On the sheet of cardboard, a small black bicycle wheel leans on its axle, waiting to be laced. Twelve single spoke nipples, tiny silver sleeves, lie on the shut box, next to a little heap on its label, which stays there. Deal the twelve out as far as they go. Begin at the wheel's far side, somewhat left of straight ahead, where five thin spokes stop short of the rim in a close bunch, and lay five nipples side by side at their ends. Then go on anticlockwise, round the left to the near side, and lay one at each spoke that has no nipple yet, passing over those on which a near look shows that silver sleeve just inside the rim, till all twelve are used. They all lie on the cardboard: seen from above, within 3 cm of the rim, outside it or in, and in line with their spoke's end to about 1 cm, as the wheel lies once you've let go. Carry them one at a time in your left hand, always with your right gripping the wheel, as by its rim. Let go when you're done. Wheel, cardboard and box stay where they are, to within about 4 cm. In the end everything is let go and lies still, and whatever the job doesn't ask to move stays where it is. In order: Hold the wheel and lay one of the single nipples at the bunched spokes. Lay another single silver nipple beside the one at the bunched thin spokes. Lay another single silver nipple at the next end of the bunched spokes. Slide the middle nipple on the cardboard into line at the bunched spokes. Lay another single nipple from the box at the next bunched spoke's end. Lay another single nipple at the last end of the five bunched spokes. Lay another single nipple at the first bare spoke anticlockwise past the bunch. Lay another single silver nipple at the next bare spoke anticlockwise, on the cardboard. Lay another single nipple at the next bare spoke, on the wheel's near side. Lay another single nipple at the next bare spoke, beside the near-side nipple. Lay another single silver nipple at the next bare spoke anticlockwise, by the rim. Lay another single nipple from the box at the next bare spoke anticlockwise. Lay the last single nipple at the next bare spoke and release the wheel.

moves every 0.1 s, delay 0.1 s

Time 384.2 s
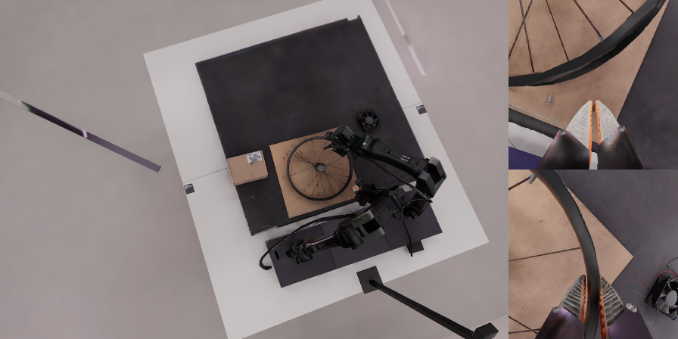C580 R599805341486592537551474582014 L622818287471585544576493564005

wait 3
L496508500498499502500
L493513501497499503500
L493514501497499503500
L490518501497498504500
L489521501496498505500
L487524501496498506500
L486526502495497506500
L485528501495497507500
L485529500495498507500
L487526499495498506500
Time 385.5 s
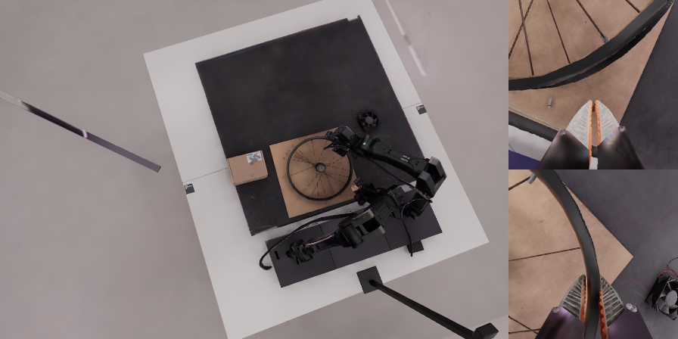C580 R599805341486592537551474582014 L621820287469585543576494565005

L488525499495498506500
L488526498495498506500
L488525499495498506500
L489522499496498505500
L490520499496498505500
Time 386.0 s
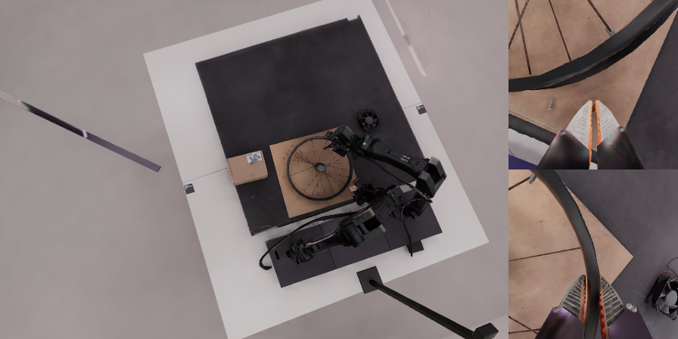C580 R599805341486592537551474582014 L620822287468585542576497565005

L490519499496498505500
L490519499496498505500
L490519499496498504500
L491516500497499504500
L494509500
L498504499
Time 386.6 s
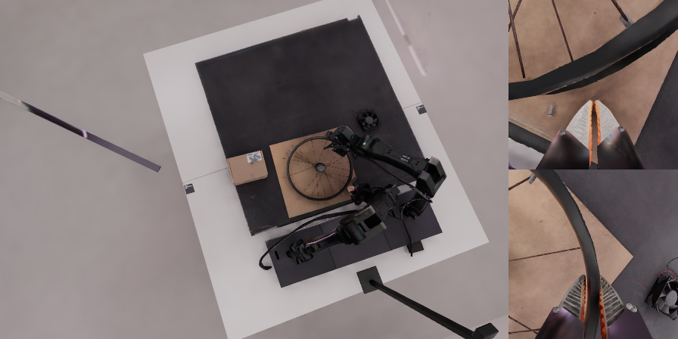C580 R599805341486592537551474582014 L618826287464584540575501566005

L500502499
L500502499
L500502498
L500502499
L500502499
L500502499
L500501499
L500501499
L500501499
L500501499
L500501499499500500514
L500501499499500500508
hold
